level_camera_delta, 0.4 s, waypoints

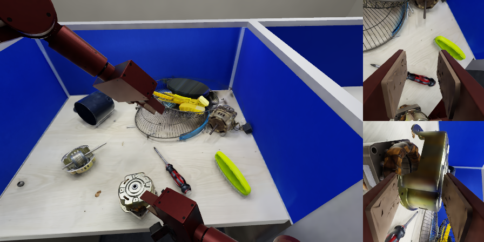R -77 430 161, -77 34 54, -25 -94 23, 32. L -68 295 348, 60 79 14, 72 -46 -52, 24. Base. Camera 514, 0 70 71, 100 0 0

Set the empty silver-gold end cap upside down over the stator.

R500511499500500500468 L500500500500500500499 B500500500
